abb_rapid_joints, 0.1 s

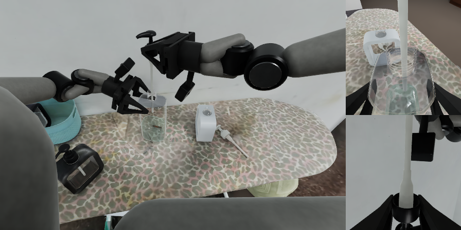R joints -95 45 -97 -120 -94 23 -7, 447 110 332, 54 84 -9, -84 54 3, 30. L joints -60 59 -73 -82 57 -27 -79, 448 131 163, -24 -90 -36, -97 25 1, 61. Torso joints 444. Base. Camera 64 61 509, 70 -1 -72, -1 -100 0
T_ROB_R: MoveAbsJ [-94.7,44.9,-97.3,-119.6,-93.9,23.3,-7.4], vmax, fine, tool0;
T_ROB_R: g_MoveTo 29.8;
T_ROB_L: MoveAbsJ [-60.2,59.4,-73.4,-82.3,57.0,-27.3,-78.9], vmax, fine, tool0;
T_ROB_L: g_MoveTo 61.2;
Set_torso [444.3];
Set_base [0.0,0.0,0.0];

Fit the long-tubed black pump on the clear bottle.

T_ROB_R: MoveAbsJ [-93.7,44.0,-98.1,-119.2,-95.5,24.5,-8.1], vmax, fine, tool0;
T_ROB_R: g_MoveTo 0.0;
T_ROB_L: g_MoveTo 50.2;
Set_base [-0.1,0.2,0.0];
